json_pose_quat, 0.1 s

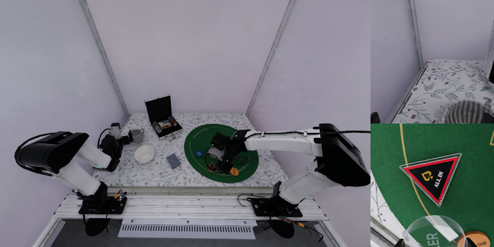R 161 -189 60, 5 5 -100, 78 -62 1, 56. L 362 423 140, 97 24 -3, 24 -97 -9, 95. Camera -162 2 651, 77 2 -64, 1 -100 -1
{"right": {"position": [0.161, -0.189, 0.060], "rotation": [0.013, -0.899, -0.436, -0.035], "gripper": 0.056}, "left": {"position": [0.362, 0.423, 0.140], "rotation": [0.116, -0.717, -0.055, -0.685], "gripper": 0.095}}

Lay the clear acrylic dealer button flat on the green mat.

{"right": {"position": [0.192, -0.263, 0.056], "rotation": [0.012, -0.928, -0.371, -0.035], "gripper": 0.044}, "left": {"rotation": [0.116, -0.716, -0.055, -0.686]}}
